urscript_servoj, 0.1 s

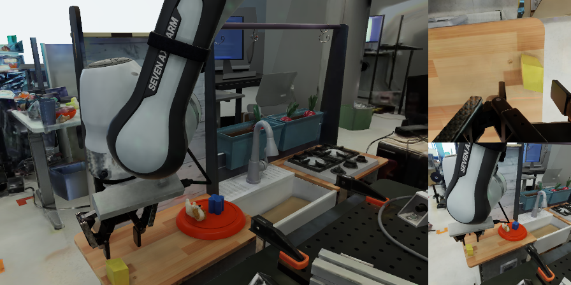R joints 26 50 2 -108 -21 163 47, 543 305 79, 11 -1 -99, 1 100 0, 56. Camera 47 459 454, 76 -57 -32, -60 -80 0
servoj([0.4481, 0.8656, 0.0415, -1.8869, -0.3650, 2.8415, 0.8233])
rq_move(94)

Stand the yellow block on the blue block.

servoj([0.4812, 0.9007, 0.0190, -1.8564, -0.3836, 2.8768, 0.8342])
